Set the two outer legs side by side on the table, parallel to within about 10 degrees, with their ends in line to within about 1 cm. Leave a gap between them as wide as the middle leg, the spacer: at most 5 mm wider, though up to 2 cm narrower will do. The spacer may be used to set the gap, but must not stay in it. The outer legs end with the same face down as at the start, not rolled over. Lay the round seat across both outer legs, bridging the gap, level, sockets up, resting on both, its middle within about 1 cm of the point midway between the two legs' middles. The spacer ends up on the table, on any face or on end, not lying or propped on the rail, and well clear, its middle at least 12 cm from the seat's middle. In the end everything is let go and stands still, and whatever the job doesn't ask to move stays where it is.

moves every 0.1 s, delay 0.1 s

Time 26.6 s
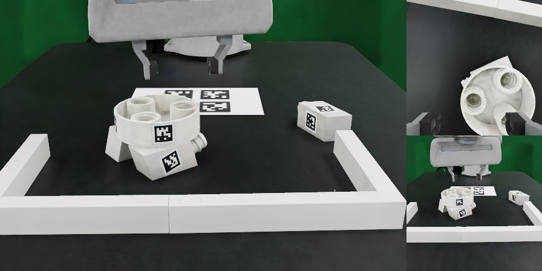C523 R495535390501600500402501480079e502409474

R499494505
R500508499
R499503498
R500497499
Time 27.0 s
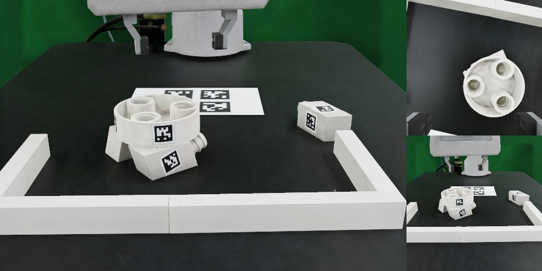C523 R495534391500600500402500479076e502406479

hold
hold
hold
hold
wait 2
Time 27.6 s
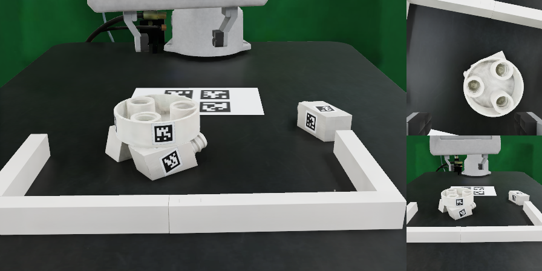C523 R495533391500600500402500480076e502406479

hold
hold
hold
hold
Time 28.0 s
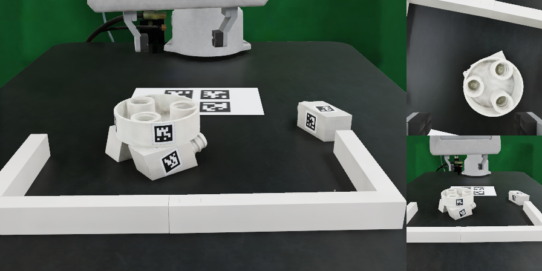C523 R495533391500600500402500480076e502406479

hold
hold
hold
hold
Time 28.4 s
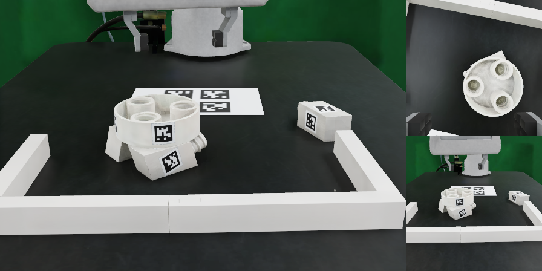C523 R495533391500600500402500480076e502406479

done
